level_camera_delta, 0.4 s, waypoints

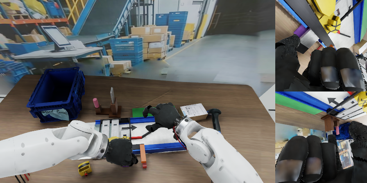R 38 539 354, -74 67 3, 18 24 -95, 35, tips -19 -118 192, -14 -170 192, -19 -128 102, 4 -122 105, 16 -120 95. L -57 630 251, -2 98 18, 99 0 11, 48, tips -28 105 196, -27 168 200, -21 118 118, -1 113 120, 10 115 110. Camera 684, 0 71 70, 100 1 0

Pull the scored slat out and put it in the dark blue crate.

R500500500500500500502t500500500i501501500 L500525494499500500486t506506499i504494498r500500500
